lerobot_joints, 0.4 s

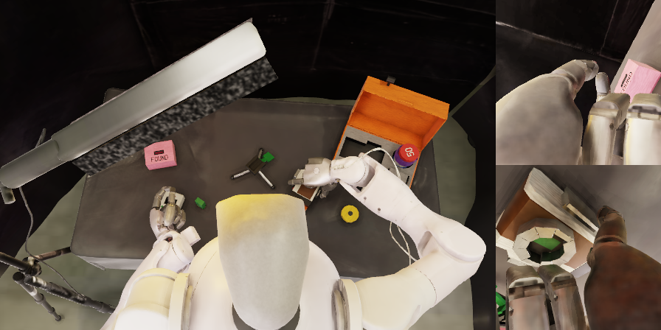R joints 60 -55 8 92 -147 -1 36, 393 -161 39, 3 -1 -100, -40 -92 0, 90, tips -52 -53 199, -50 -159 196, -18 -80 97, 2 -80 89, 20 -86 80. L joints -35 -36 81 125 -22 -46 18, 344 278 137, 95 -29 12, 27 55 -79, 5, tips -34 94 191, -33 107 191, -16 78 99, 5 79 94, 23 83 83. Camera 9 25 1272, 34 2 -94, 3 -100 -1
{"right_j1.pos": 60.4, "right_j2.pos": -54.6, "right_j3.pos": 7.8, "right_j4.pos": 91.6, "right_j5.pos": -147.1, "right_j6.pos": -1.3, "right_j7.pos": 35.8, "right_grip.pos": 95, "right_thumb_x.pos": -52.1, "right_thumb_y.pos": -52.7, "right_thumb_z.pos": 199.1, "right_index_x.pos": -50.2, "right_index_y.pos": -159.0, "right_index_z.pos": 195.6, "right_middle_x.pos": -17.7, "right_middle_y.pos": -79.6, "right_middle_z.pos": 96.9, "right_ring_x.pos": 1.6, "right_ring_y.pos": -80.1, "right_ring_z.pos": 88.8, "right_little_x.pos": 20.3, "right_little_y.pos": -86.0, "right_little_z.pos": 79.8, "left_j1.pos": -35.1, "left_j2.pos": -36.4, "left_j3.pos": 81.3, "left_j4.pos": 125.4, "left_j5.pos": -21.8, "left_j6.pos": -46.4, "left_j7.pos": 18.4, "left_grip.pos": 6, "left_thumb_x.pos": -33.6, "left_thumb_y.pos": 93.9, "left_thumb_z.pos": 191.0, "left_index_x.pos": -32.9, "left_index_y.pos": 106.9, "left_index_z.pos": 191.0, "left_middle_x.pos": -16.4, "left_middle_y.pos": 77.9, "left_middle_z.pos": 99.0, "left_ring_x.pos": 4.7, "left_ring_y.pos": 79.4, "left_ring_z.pos": 94.1, "left_little_x.pos": 22.5, "left_little_y.pos": 83.5, "left_little_z.pos": 83.2}

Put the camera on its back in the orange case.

{"right_j1.pos": 62.2, "right_j2.pos": -53.8, "right_j3.pos": 4.3, "right_j4.pos": 90.0, "right_j5.pos": -146.3, "right_j6.pos": -3.0, "right_j7.pos": 34.4, "right_grip.pos": 72, "right_thumb_x.pos": -49.6, "right_thumb_y.pos": -58.8, "right_thumb_z.pos": 200.0, "right_index_x.pos": -48.1, "right_index_y.pos": -153.7, "right_index_z.pos": 197.0, "right_middle_x.pos": -17.7, "right_middle_y.pos": -79.6, "right_middle_z.pos": 96.9, "right_ring_x.pos": 1.6, "right_ring_y.pos": -80.1, "right_ring_z.pos": 88.8, "right_little_x.pos": 20.3, "right_little_y.pos": -86.0, "right_little_z.pos": 79.8, "left_j1.pos": -35.1, "left_j2.pos": -36.4, "left_j3.pos": 81.3, "left_j4.pos": 125.4, "left_j5.pos": -21.8, "left_j6.pos": -46.4, "left_j7.pos": 18.4, "left_grip.pos": 5, "left_thumb_x.pos": -33.6, "left_thumb_y.pos": 93.9, "left_thumb_z.pos": 191.0, "left_index_x.pos": -32.9, "left_index_y.pos": 107.0, "left_index_z.pos": 191.1, "left_middle_x.pos": -16.3, "left_middle_y.pos": 77.8, "left_middle_z.pos": 99.1, "left_ring_x.pos": 4.6, "left_ring_y.pos": 79.4, "left_ring_z.pos": 94.0, "left_little_x.pos": 22.5, "left_little_y.pos": 83.5, "left_little_z.pos": 83.2}
